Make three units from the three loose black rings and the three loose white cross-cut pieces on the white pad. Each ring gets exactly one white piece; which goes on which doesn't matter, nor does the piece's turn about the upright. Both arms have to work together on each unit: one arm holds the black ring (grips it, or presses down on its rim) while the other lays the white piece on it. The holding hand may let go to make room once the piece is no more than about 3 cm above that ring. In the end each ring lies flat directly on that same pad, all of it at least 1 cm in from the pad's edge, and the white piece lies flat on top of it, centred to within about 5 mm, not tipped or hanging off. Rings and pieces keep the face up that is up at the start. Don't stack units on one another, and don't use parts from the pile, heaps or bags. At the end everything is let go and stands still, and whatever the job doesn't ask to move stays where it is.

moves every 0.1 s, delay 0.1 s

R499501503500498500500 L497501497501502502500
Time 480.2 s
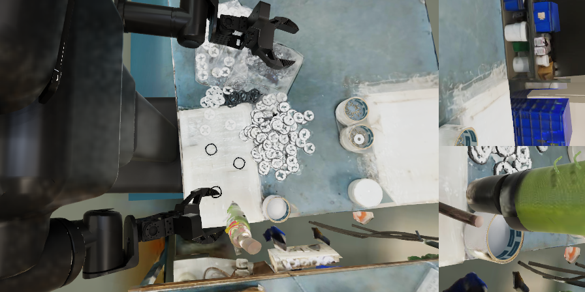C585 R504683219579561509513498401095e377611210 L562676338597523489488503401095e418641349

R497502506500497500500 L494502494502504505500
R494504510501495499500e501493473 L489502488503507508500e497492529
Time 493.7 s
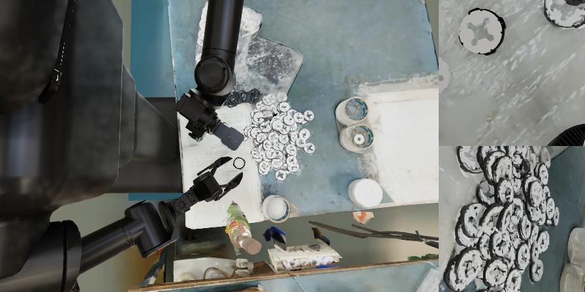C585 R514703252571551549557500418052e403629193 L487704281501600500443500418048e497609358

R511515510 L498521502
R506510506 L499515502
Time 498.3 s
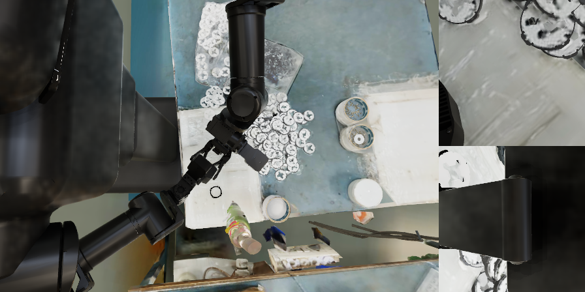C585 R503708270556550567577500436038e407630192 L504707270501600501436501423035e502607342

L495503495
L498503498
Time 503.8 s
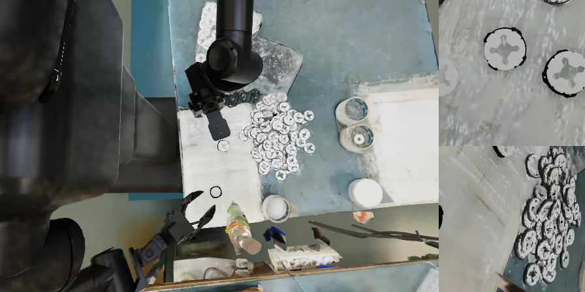C585 R491700225565551556565501424052e393609176 L490698296501600499406501465048e499602364

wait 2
R506504506 L500508499
R513508511 L500517499
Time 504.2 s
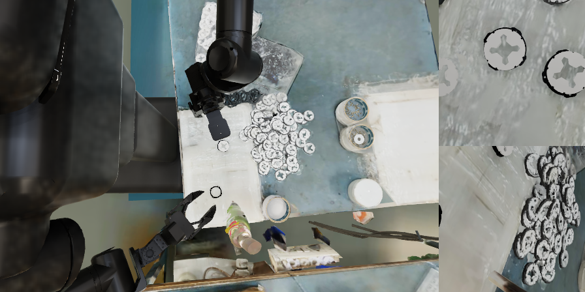C585 R491701226565551556565500424052e394610177 L490699296501600499406501465048e499603364

R516513513 L499523500
R516516512 L499525500
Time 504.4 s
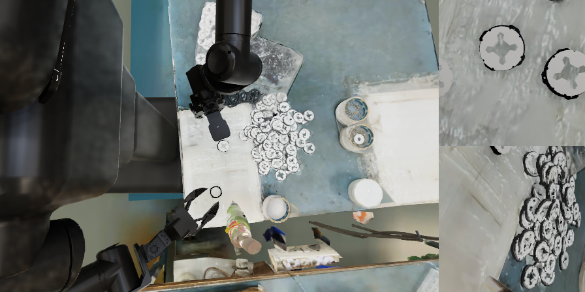C585 R494702228566550556565500424052e395612178 L490703296501600499406501465048e498604363

R510515508 L499520499
R505511504 L499513499
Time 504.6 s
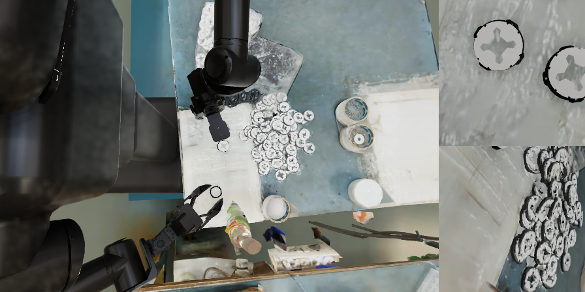C585 R497705230566550556565500424052e397616180 L490707296501600499406501465048e498606363

R501506501500501500475 L500506499500500500477
R500502501500501500475 L500502499500500500477
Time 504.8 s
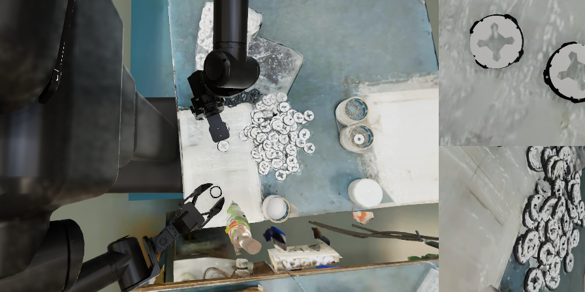C585 R498707230566550556565500424050e398618181 L490709296501600500406501465046e497607362

R500501500500500500481 L501500499500500500482
R499501500500500500491 L501500499500500500492
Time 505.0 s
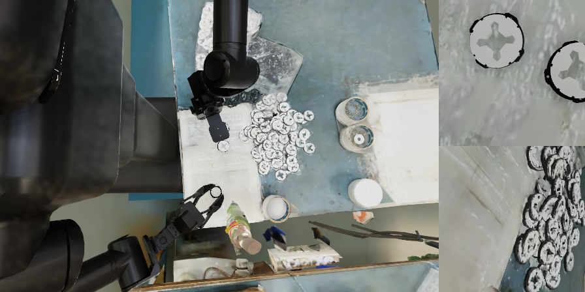C585 R498707231566550556564500423037e398618181 L490710296501600500406501465035e497607362

R499501500500500500491 L501500499500500500492
R499501500500500500491 L501500499500500500492
R499493500 L501493499
R499486500 L501485499
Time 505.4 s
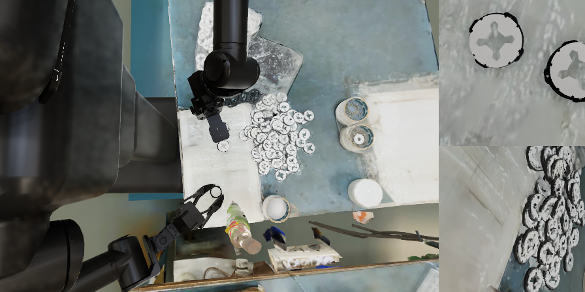C585 R497707231566550556565501424037e398617181 L489709296500600500406500465035e498607362

R498483512 L502482498500497499490
R495484524500499500490 L503484497500494499490
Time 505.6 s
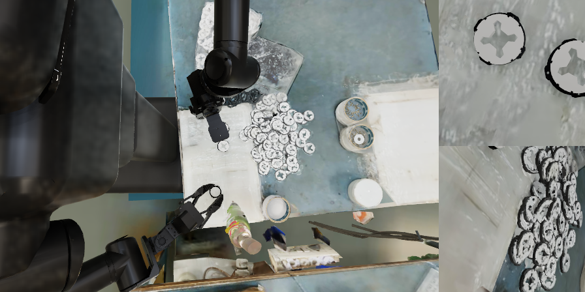C585 R497704231566550556564500424037e397616180 L489706296500600500407500464035e498606362

R491489535500497500490 L502487495500493499490
R491493537 L503488492500493499490
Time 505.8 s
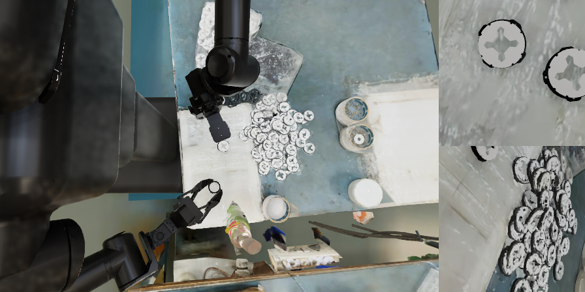C585 R496701238565551557566500425037e395615181 L489703295501600500409501459035e498605363

R491496535501499500490 L502489492499493500490
R491496535501498500490 L503490490499493499490e498503500
